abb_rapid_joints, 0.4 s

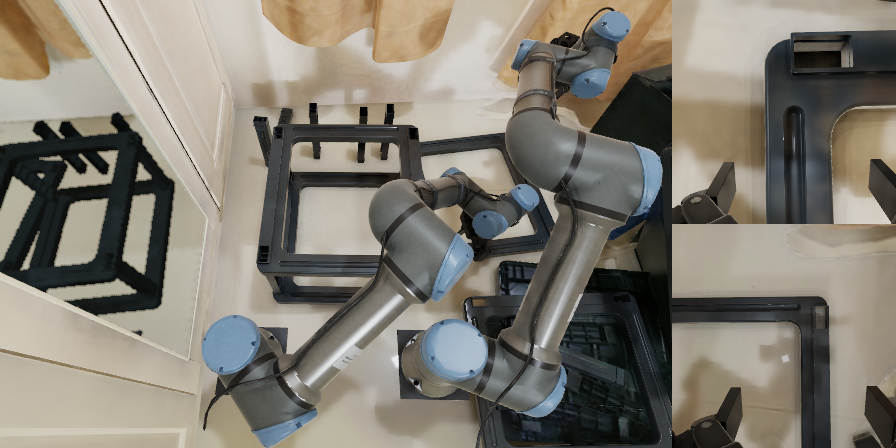R joints -110 -142 -51 -64 98 -29, 786 -614 349, 25 5 -97, 16 -99 -1, 82. L joints -140 -157 -61 -68 99 -151, 401 -395 61, -6 30 -95, 99 15 -1, 88. Camera -145 -7 1245, 47 3 -88, 2 -100 -2
T_ROB_R: MoveAbsJ [-110.2,-142.4,-50.8,-64.0,97.7,-29.0], vmax, fine, tool0;
T_ROB_R: g_MoveTo 81.8;
T_ROB_L: MoveAbsJ [-139.8,-156.7,-60.8,-68.2,98.9,-150.5], vmax, fine, tool0;
T_ROB_L: g_MoveTo 87.6;

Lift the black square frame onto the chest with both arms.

T_ROB_R: MoveAbsJ [-111.9,-165.3,-40.1,-48.2,100.0,-30.2], vmax, fine, tool0;
T_ROB_R: g_MoveTo 82.0;
